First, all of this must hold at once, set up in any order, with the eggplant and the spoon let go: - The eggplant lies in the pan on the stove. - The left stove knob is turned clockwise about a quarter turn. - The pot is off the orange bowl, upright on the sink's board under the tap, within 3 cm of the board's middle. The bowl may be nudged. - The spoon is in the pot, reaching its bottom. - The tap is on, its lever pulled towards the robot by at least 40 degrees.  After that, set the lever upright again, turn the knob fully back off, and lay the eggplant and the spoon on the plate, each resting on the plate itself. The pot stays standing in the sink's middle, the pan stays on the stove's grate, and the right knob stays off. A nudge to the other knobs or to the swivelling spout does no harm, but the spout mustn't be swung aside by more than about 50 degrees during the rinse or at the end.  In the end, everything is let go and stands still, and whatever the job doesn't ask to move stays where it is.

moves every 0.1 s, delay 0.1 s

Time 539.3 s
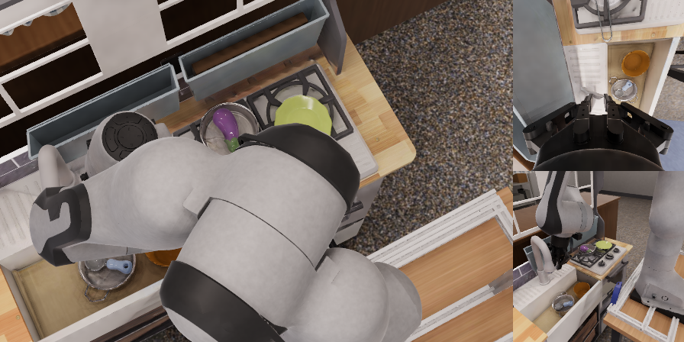C572 R440839351475596508541518411024e502692299

R507495495
R505496497
R502497498
hold
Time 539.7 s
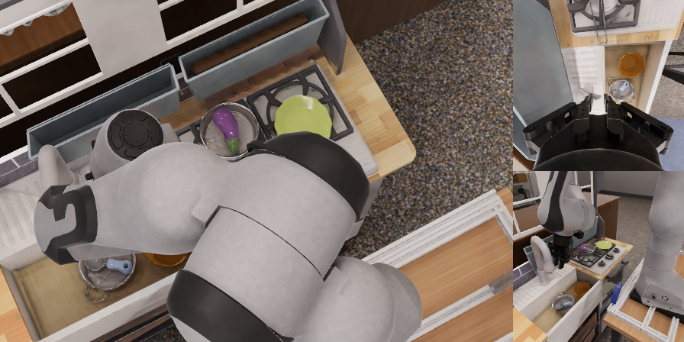C572 R442837350475597507541517410024e504691297

R498501499
R498502499
R498502500
R499502501
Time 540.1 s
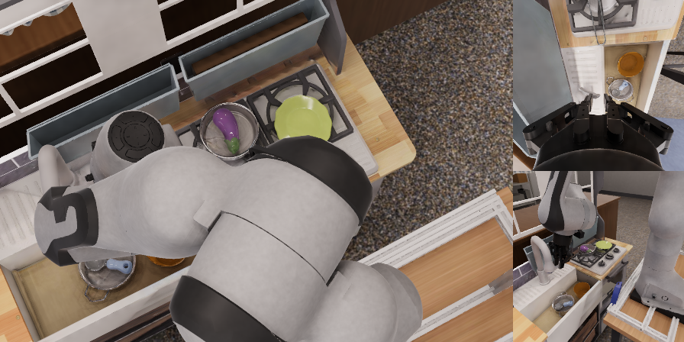C572 R442837349475597507541517410024e505691296

R499502501
R499502502
R499502501
R499502501
R499502501
R499502501
R498501501
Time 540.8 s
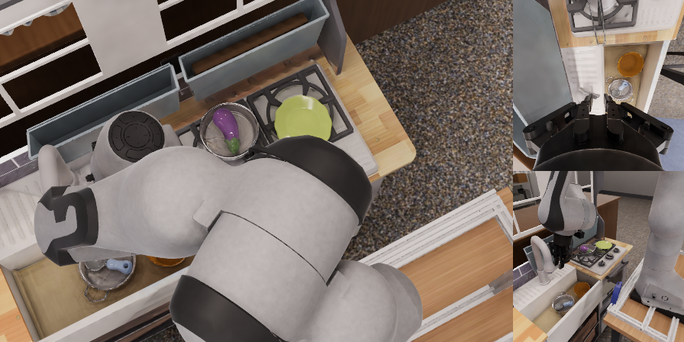C572 R442837349475597507541517410024e504691296

R498501502
R498500502
R498500502
hold
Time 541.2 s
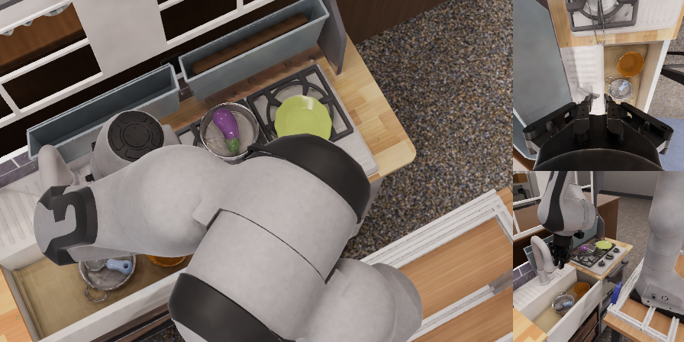C572 R442838349475597506541517410024e504691296

hold
hold
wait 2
R504492497
R507485493
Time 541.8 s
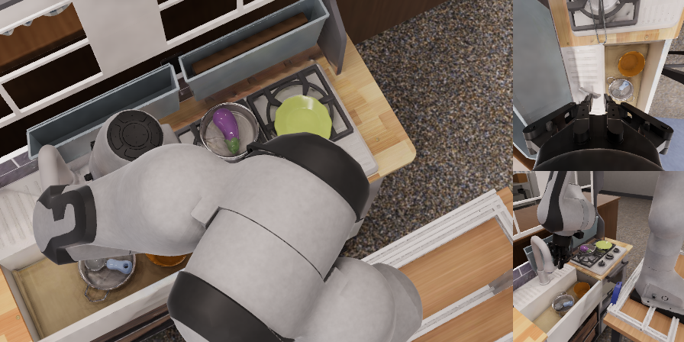C572 R442837349475597507541517410024e504691296

R511487482499500499500
R515490471
R516501468
R514510470
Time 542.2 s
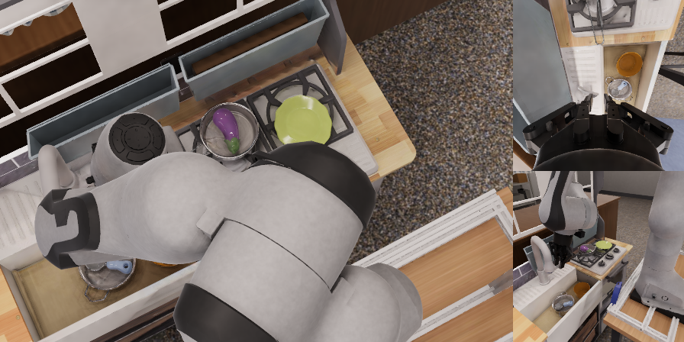C572 R443836347475597507541517410024e505691294

R509519481
R505525492
R500520500
R496512505
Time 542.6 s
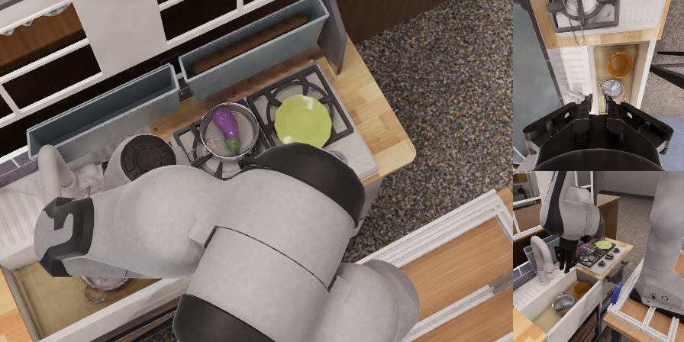C572 R446841342475597506541516410024e504691294

R492502508
R492493510
R492487512
R490481515
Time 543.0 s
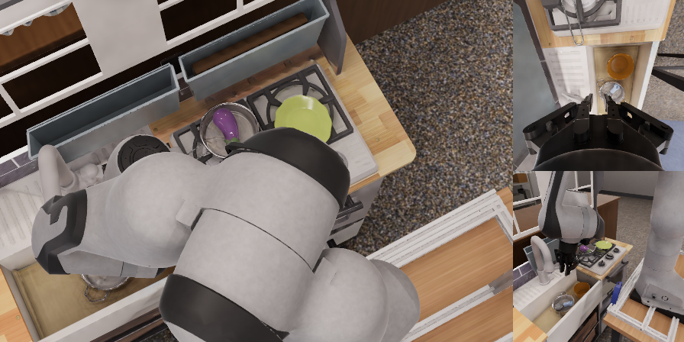C572 R446843342477597505542515411024e501692297

R487476520502501502500
R485472524503502503500
R483472527504502504500
R482475529505502505500
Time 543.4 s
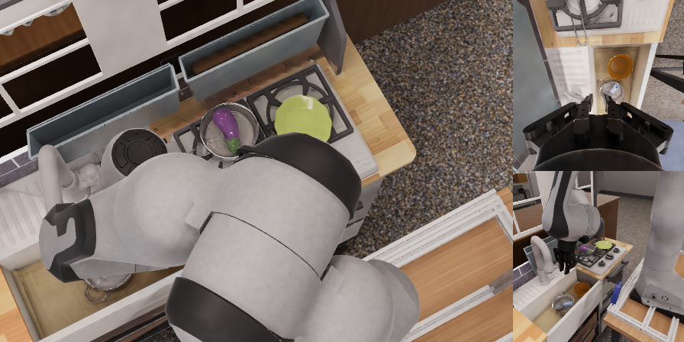C572 R445841343478597504543514411024e503692296

R483479528504502505500
R485485524503502504500
R487491520502501502500
R492496515
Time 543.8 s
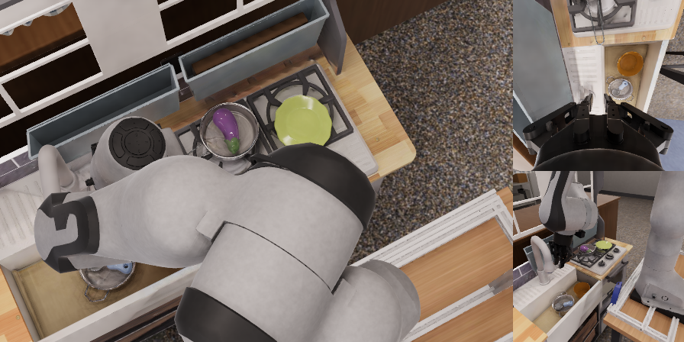C572 R442835349474596509541520411024e505691294

R495499511501500500500
R496499509
R497500506
R498500504
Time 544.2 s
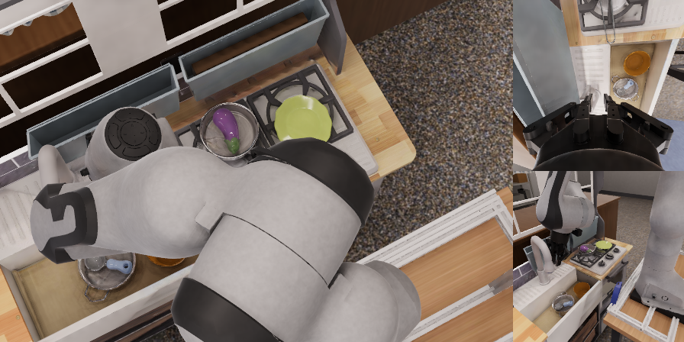C572 R440834352473596510541521411024e505691295

R499500503
hold
hold
hold
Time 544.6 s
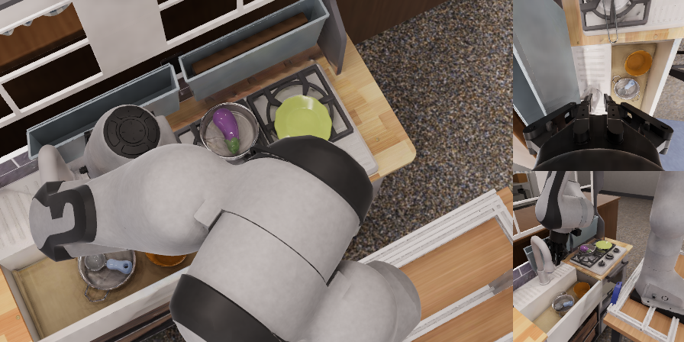C572 R439834353473596510541521411024e505691296

hold
hold
hold
hold
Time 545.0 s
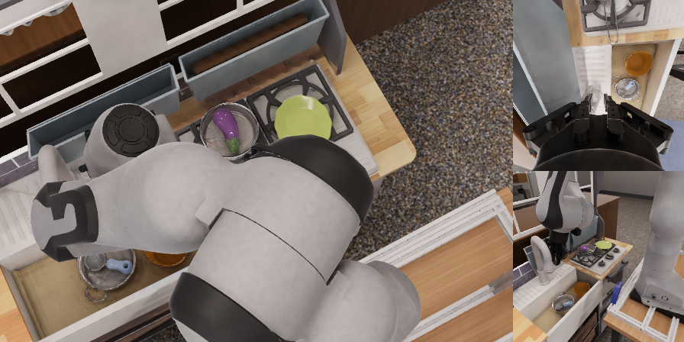C572 R439834354473596510540521411024e505691296

hold
R510496491499499498500
R521492483499499496500
R547492481495496492500
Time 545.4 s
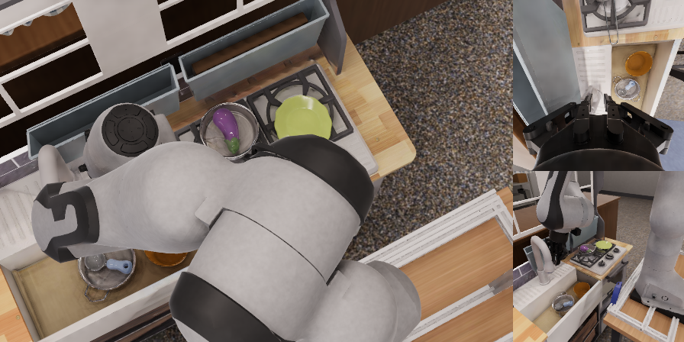C572 R440834353474596510541521411024e505691295

R570490481493493489500
R587489486491492487500
R593489489491492486500
R589491490492492487500
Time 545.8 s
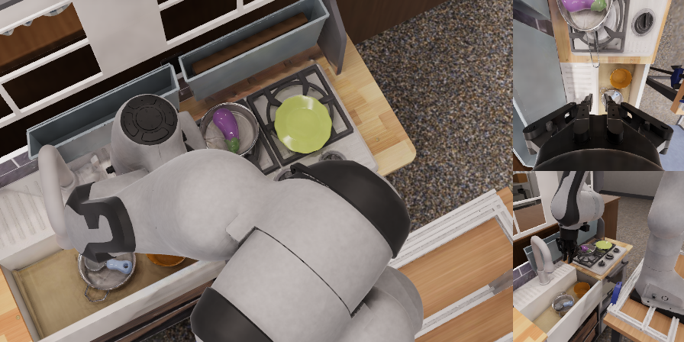C572 R456835350484599502548509413024e512689289

R584493489492491488500
R577496489492492489500
R572498490492492489500
R564504490493493491500
